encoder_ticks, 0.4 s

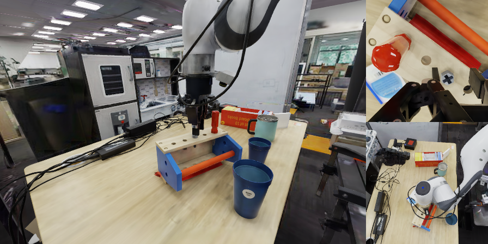R joints 5 28 18 -113 -12 139 13, 562 228 153, -2 0 -100, -28 96 1, 44. Camera 313 604 342, 60 -72 -34, -77 -64 -1
2104,2366,2248,759,1910,3629,2190,44

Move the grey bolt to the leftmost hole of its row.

2112,2393,2237,775,1889,3649,2188,44
